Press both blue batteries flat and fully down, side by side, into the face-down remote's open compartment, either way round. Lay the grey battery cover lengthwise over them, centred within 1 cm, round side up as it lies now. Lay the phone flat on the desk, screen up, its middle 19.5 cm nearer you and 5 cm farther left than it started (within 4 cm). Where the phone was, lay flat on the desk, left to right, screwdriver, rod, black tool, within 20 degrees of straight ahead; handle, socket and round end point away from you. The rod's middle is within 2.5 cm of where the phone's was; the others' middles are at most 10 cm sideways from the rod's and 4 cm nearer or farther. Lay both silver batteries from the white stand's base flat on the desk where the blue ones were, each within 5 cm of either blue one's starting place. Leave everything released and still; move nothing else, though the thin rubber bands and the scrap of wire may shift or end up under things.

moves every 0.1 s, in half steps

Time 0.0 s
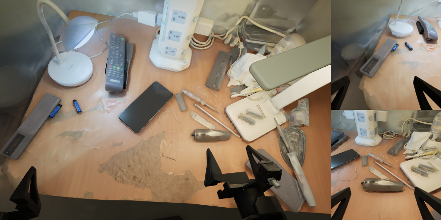C565 R552599271491535593599498510099e577597154 L434600256487538592599500514099e439597137

R503504510491492495460 L524504515494510501500
R505510519481482489460 L546506533488518502500
R515500534484480488460 L558498548489522505500
R515502534484480486460 L553494554491520507500
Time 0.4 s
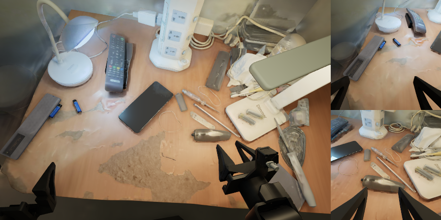C565 R552600275482547586597494523039e583595161 L444601261498545589600502502099e438597143

R508510529480480487474 L552504547487520506500
R508512527480480487491 L554508546485522504500
R512510530482480485500 L554504548487522504500
R514512528480480485500 L554502548487520504500
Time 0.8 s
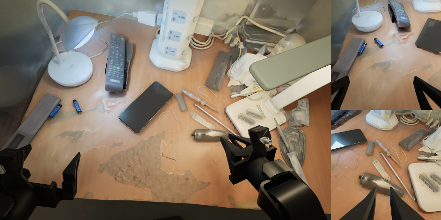C565 R552602279474561575591490539021e591591172 L455603268509555583599506485099e436596154

R514512530480482487500 L556506548487520504500
R516510530480482487500 L558506548487522504500
R514512530478480487500 L558508548485522504500
R516514530478482487500 L560506549486520502500
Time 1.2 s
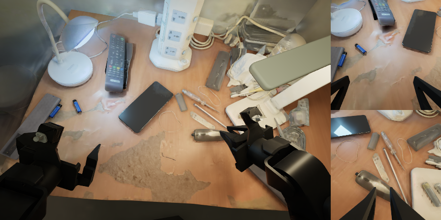C565 R553603285470574560583490555021e597585185 L465604276519564574595508469099e435593167

R516514530480482487500 L564504549486520500500
R516516528478482487500 L568504548486522502500
R518516529478482487500 L564506547485522504500
R518514529478482487500 L564506547486522502500
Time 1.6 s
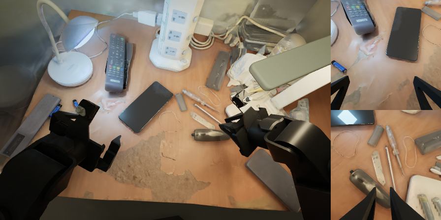C565 R554605289468583546574492567021e599579196 L475606283527572564589506456099e437590180

R521516527478484485500 L564506547486520502500
R520518529478484487500 L564508547483520504500
R516528528477484489500 L566510545484520502500
R516536528479486489500 L559514542486518502500
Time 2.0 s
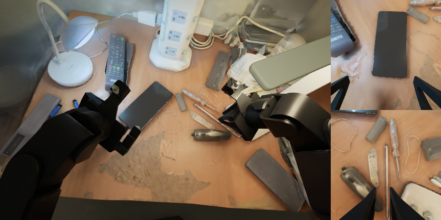C565 R555608295471592527561496579021e599569210 L488607292534579550581503441099e441582195

R514530514485494492500 L539512527490512501500
R507534507491502495500 L522524517494504501500
R498536502e501490510 L514534514e497482520
R494538499e499490510 L518534513e499482522
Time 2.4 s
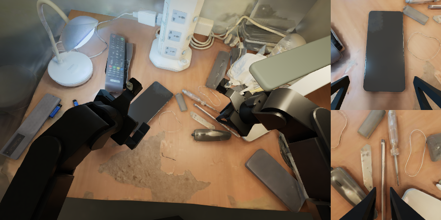C565 R555614297473594522560499580021e598566215 L493613294536581546578500438099e442578201

R498524502 L513524512
R503512505 L504508513
R503512505 L501508510
R502514502 L502506512
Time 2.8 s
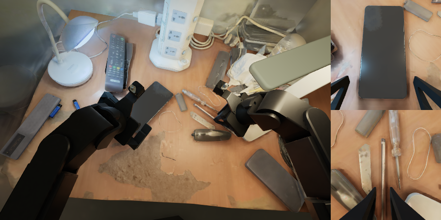C565 R555616297473594522560499580021e597565216 L494616295536581546578500438099e442577202

R498516502 L504510513
R496516501 L507508511
R496514501 L511508512
R497514504 L513506512e500484518
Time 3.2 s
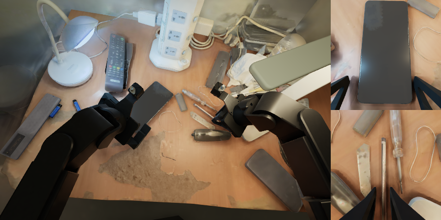C565 R555619298473594522560499580021e597565216 L493619296536581546578500438099e443576203

R499510504 L511502510e498484518
R500504500 L503502505
R498502500 L499498506
L497498506
L497498506
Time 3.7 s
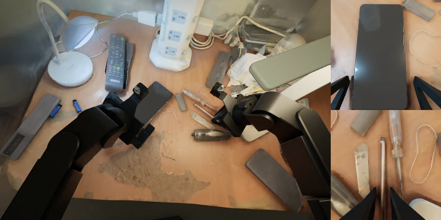C565 R555619298473594522560499580021e596565217 L496619296537581546578500437099e443575205

L497498508
L497498506
L499498504
hold
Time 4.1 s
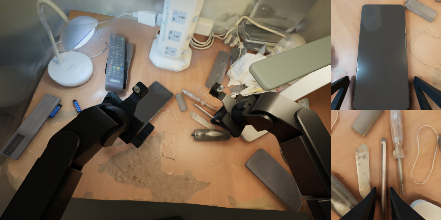C565 R554620298473594522560499580021e596565217 L495619297536581546578500438099e443574205

hold
L502498502500502500466
L500498502500502500466
L500498502500500500480
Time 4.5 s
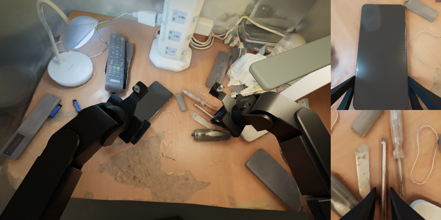C565 R554620298473594522560499580021e596565217 L495619297536581546578501437077e443574206

L500498500500500500488
L500474498500500500488
L500448498500500498488
L495440477505510497490
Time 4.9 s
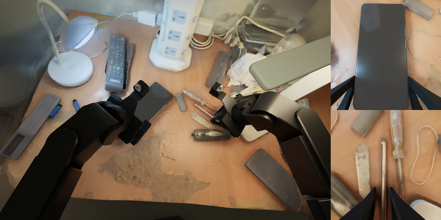C565 R554620298473594522560499580021e596565217 L495616295535583542577500436077e441574205

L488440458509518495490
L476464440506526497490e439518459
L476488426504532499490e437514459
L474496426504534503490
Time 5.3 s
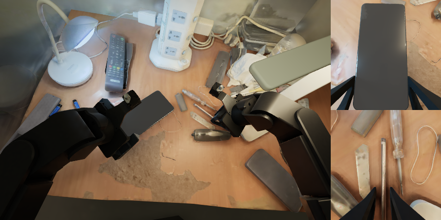C565 R554620298473594522560499580021e596565217 L490610284544582536562501422077e431576200

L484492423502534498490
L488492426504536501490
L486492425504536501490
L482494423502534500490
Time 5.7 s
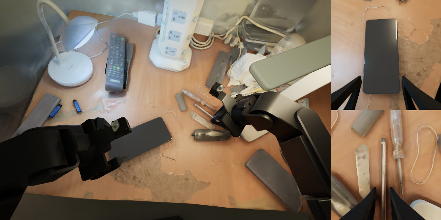C565 R554620298473594522560499580021e596565217 L487607271553581525540502408063e422575195

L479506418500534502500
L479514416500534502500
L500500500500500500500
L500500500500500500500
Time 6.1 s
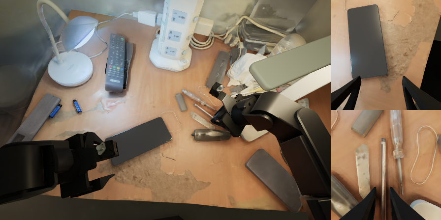C565 R554620298473594522560499580021e596565217 L483607263554582518528502404064e415573192

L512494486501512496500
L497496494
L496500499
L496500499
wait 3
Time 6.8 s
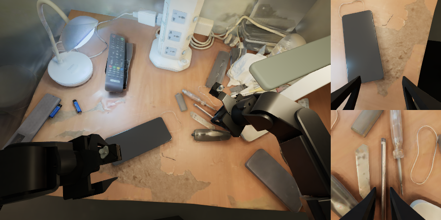C565 R554620298473594522560499580021e596565217 L485607262556582516525502403064e416574192

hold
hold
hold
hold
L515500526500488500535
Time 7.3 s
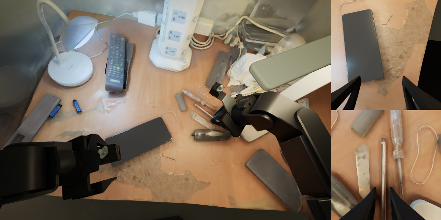C565 R554620298473594522560499580021e596565217 L484608263554582517527503404071e417574193

L527502552498478498535
L548500561497476492520
L548502563497476494500
L527506538495486495500
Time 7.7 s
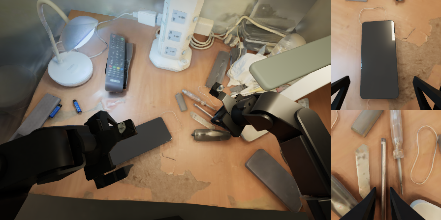C565 R554620298473594522560499580021e596565217 L491608273552582525540502409098e424574197

L513522522495492495500
L510534517496494497500
L513538512496494497500
L519530511
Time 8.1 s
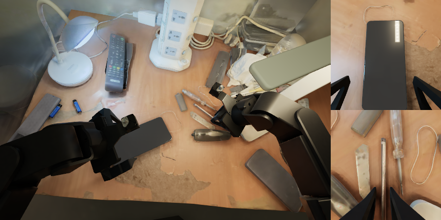C565 R554620298473594522560499580021e596565217 L491612276552581527544502410098e426574199

L516520502
L512520500
L512516502
L514520502
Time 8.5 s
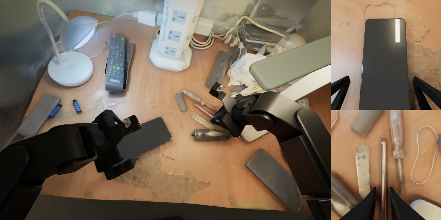C565 R554620298473594522560499580021e596565217 L492616277552581527544501410098e427575199

L514520502
L514518502
L514518502
L512514502
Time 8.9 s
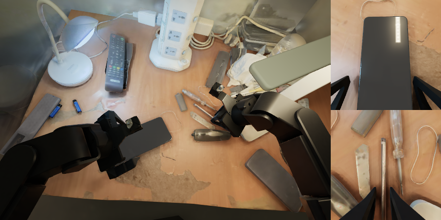C565 R554620298473594522560499580021e596565217 L493618277552581527544501410098e428574200

L510512499
L510510497
L511512495
L510510497
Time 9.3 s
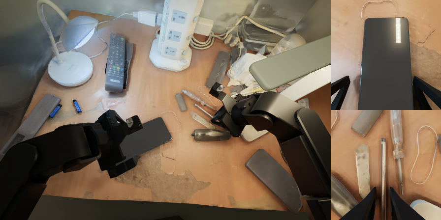C565 R554620298473594522560499580021e596565217 L493618278552581527544501410098e428574200

L509510495
L507510493
L507510493
L507508495
L505508495
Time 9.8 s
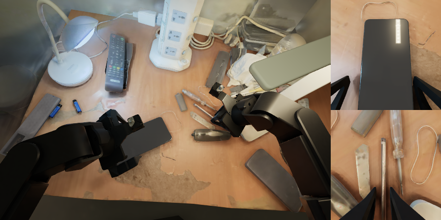C565 R554620298473594522560499580021e596565217 L494618278552581527545501410098e429574200

L503508494
L503508494
L503508494
L503508494
L503508494
L503508494
L503508494
L503508494
L503508494498500500467
L503508494498500500467
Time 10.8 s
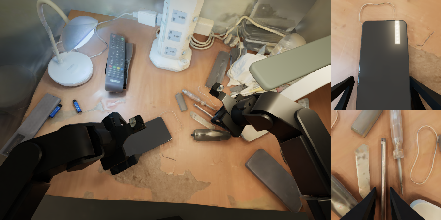C565 R554620298473594522560499580021e596565217 L495618278553581527544501410080e429574201

L497508495498498502481
L492508497498500502489
L492492499498500500489
L488478500498498500489
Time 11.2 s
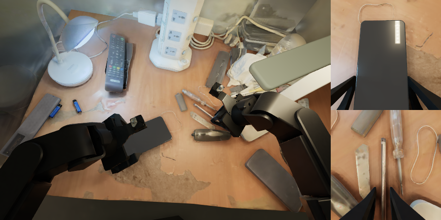C565 R554620298473594522560499580021e596565217 L495618277553581525544499410077e429574201

L487464504
L491450507
L492440485506510497490
L489430464511518495490
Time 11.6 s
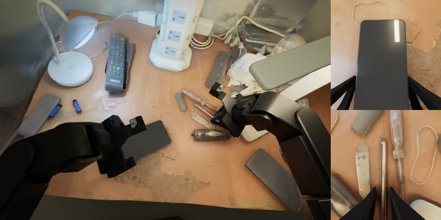C565 R554620298473594522560499580021e596565217 L494614273552583520540497408077e428574200

L484446453513522496490
L485464446511524495490
L487472444508522497490
L490472442508524497490
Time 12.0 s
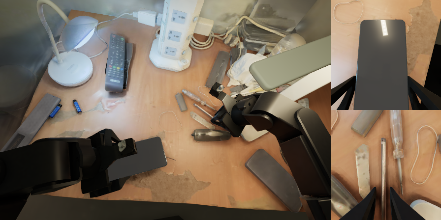C565 R554620298473594522560499580021e596565217 L491611262556582513525498403077e421575194

L498482443508524497490
L500494454508520497490
L502492468506512497490
L504500486506506499490
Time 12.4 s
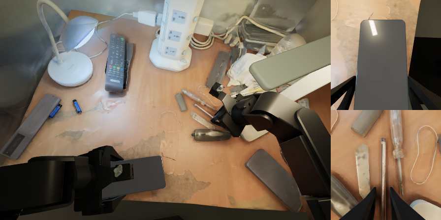C565 R554620298473594522560499580021e596565217 L490613254557582509515500401077e418576191

L506502499508504497490
L510504499505502497490
L506506497
L510504497
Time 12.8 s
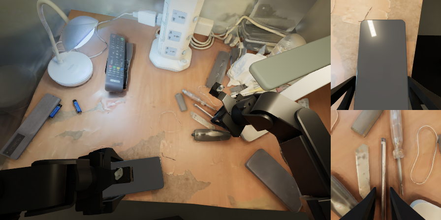C565 R554620298473594522560499580021e596565217 L490616254556582510515502401077e418577190

L514502500
L512502502
L512502500
L510500499
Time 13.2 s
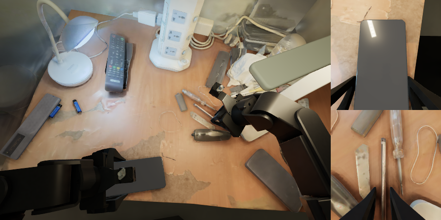C565 R554620298473594522560499580021e596565217 L491618255557581510515502401077e420577190

L506500499
L505500497
L503500496
L503498496
L503498496
L503498496
L503498496
L503498496
L503498496
L503498496
L503500496
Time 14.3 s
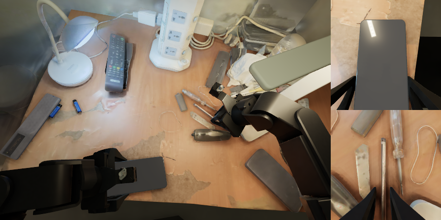C565 R554620298473594522560499580021e596565217 L492618255558581510514502401077e420577190

hold
R500500500500500500478 L502500498500500500514
R500500500500500500478 L500500498500500500512
R500500500500500500492 L500498500500500498508
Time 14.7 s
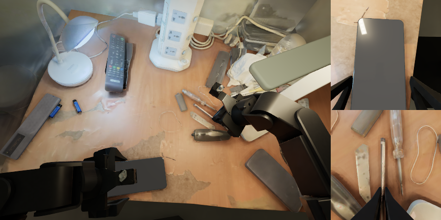C565 R554620298473594522560499580006e596565217 L492618254558581510514502401088e420578190

R500500500500500500494 L499496506
R502476500500500500494 L499472506
R502450500500500500494 L497448504
R475442507504508503494 L478440525504492501500
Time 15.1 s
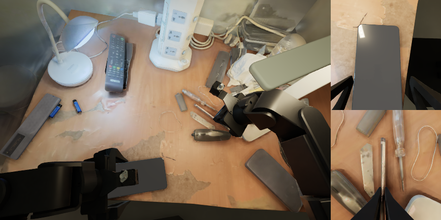C565 R554616297476595520562499579006e595566217 L493615253558581508515498401088e420578190

R450444513505518505494 L460444545506484503500
R424464508505520507494 L435460564503474506500
R409486500505520507494 L430466571503468505500
R422498497502522502494 L434474568501466504500
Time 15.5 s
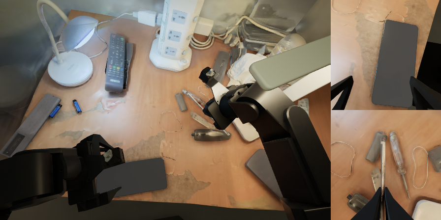C565 R542610299479594526575499566006e588570217 L485610261554582516532498405088e417576190

R429494500502522502494e457518502 L431482561499466506500
R431488505504524503494e457512506 L429486563499464506500
R431492501504522501494 L425486564499464506500
R421490501501522504494 L427484565499466506500
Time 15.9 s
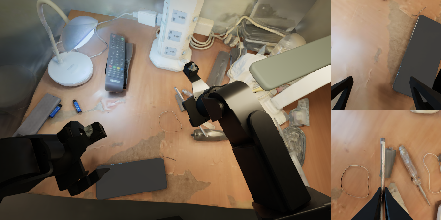C565 R530610301484594530587499549006e577573218 L475611269547585525553496415088e416576189

R421492499502522502494 L424482566499464506500
R425494502502522502494 L427480565499464506500
R429496500500522502495 L427482563499466506500
R433496503500524500494 L431482561499466504500
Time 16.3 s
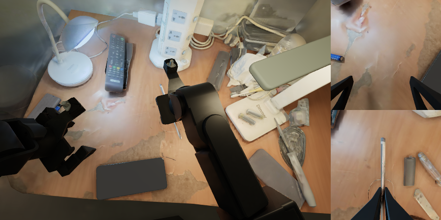C565 R516610301489594533595500531006e564575219 L463611278536587532572496431088e416575191

R430494507500524502494 L431482563499464506500
R430500507500522502494e438482522 L433480562497466506500
R436508509500522500495e442476524 L441478563498468502500
R465508505498510498495 L463478547502480500500
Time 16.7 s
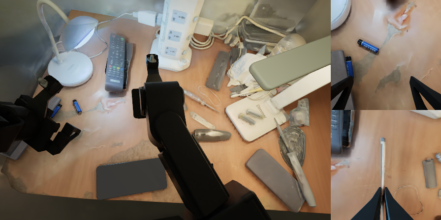C565 R503610302494593535599501515006e552573222 L451611287525590536585497448088e416572194

R483524506 L466480540502482502500
R500532512 L462486539500478502500
R505536509498504500494 L464480543500480500500e494472529
R501522506 L471476536502486502500e493474525
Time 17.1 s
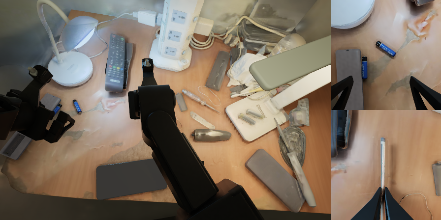C565 R503616303496593535599499515006e549572223 L446611292520591537591496460088e417571197

R495512503e502488512 L478486529503494505500
R495504505e506486515 L481500524502494502500
R505500511 L479504519500494502500
R515504510 L483496522
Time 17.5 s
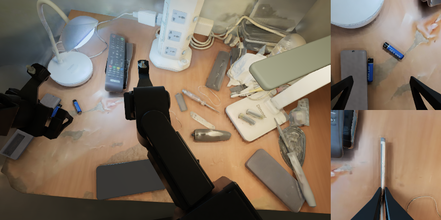C565 R500617303494593535599501515006e548570224 L444613293519591538593496463088e417569198

R513508508 L487492524502496502500
R511506508 L489492525
R511504508 L491494525504496503500
R507502507 L491490521
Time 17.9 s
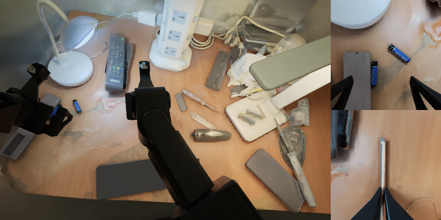C565 R501619304495593535599500515006e548570225 L442615295517591538593497464088e417569200

R507502505 L494486517
R506502503e511492510 L496482518
R506502501e509492507 L496482518
R515500506 L496480518
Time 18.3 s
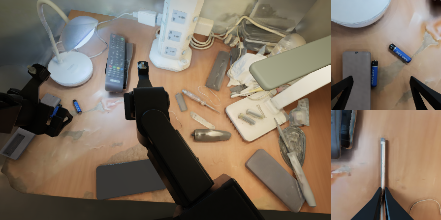C565 R499619304494594535599501515006e548569225 L442616295517591538594497465088e417569200

R515500506 L496480518
R508500503 L496484514
L499494506
hold
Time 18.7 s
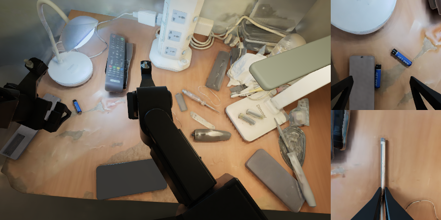C565 R501619304495594535599500514006e549569225 L442613297516590539594498465088e417567201

hold
hold
hold
hold
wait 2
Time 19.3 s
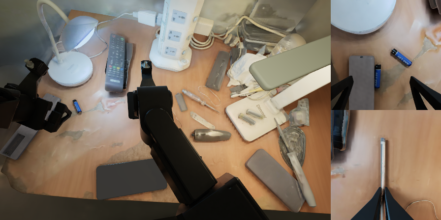C565 R501619305495594535599500514006e550569226 L442613297516591539594498465088e417567201

R500500500500500500530 L500498500500500500460
R500500500500500500530 L500498500500500500460
R500476500500500500523 L500498500500500500460
R500452500 L500500500500500500469
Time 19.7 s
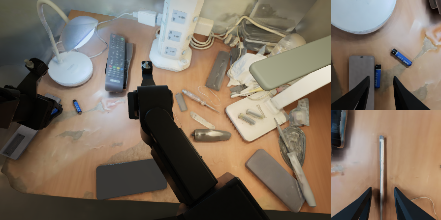C565 R502619304495594533599500514035e550569226 L442613297516591539594498465036e417567201

R521440511508490501500 L500498502500500500485
R542444518512480502500
R569470515514474500500
R573488510516468500500 L500500502
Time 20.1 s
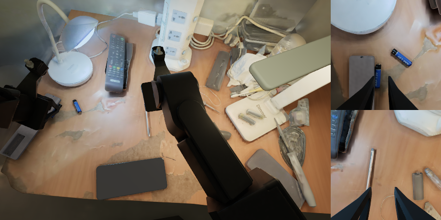C565 R509608307490592538596500527035e561568227 L442613297516591539594498465020e417567201

R569504499514466500500e595502483 L500500500
R566502501512464500500e591492486
R570496506514464498500
R568496507514466500500
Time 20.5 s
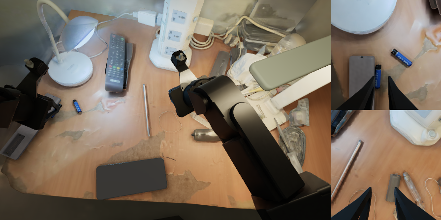C565 R524607309476587544583495555035e581566224 L442613297516591539594498465020e417567201

R570500504512466500500
R572502504512466500500
R576506508512466498500 L498508498
R573506512511470495500 L499516496502500500500
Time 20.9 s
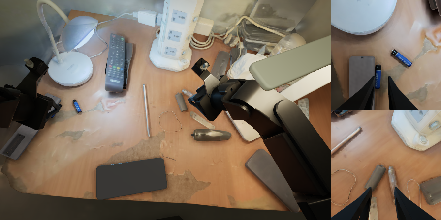C565 R536607310462581544565489576035e594560223 L442613297516590540594499465020e417567201

R551504511505486497500 L497518494
R525524509501494496500 L497518492
R503542506500494498500 L495518489
R499546506499496496500 L495516489
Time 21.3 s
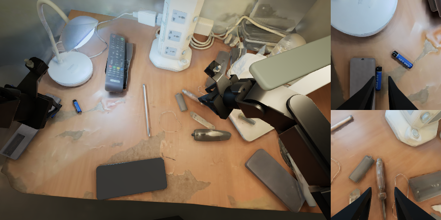C565 R543609312461581544561487578035e597556224 L442613298516590541594499465020e417567201

R494536503500494498500 L497514492
R489526505 L497518490
R492524503 L495520489
R488522500 L497522490
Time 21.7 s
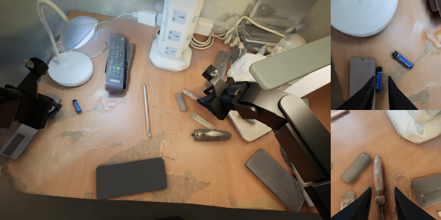C565 R543615314460580544559486579035e594555226 L442614298516590541594499465020e417567201

R486520500 L498524488
R486520502 L498524486
R486518502 L498524488
R486514500 L497520490
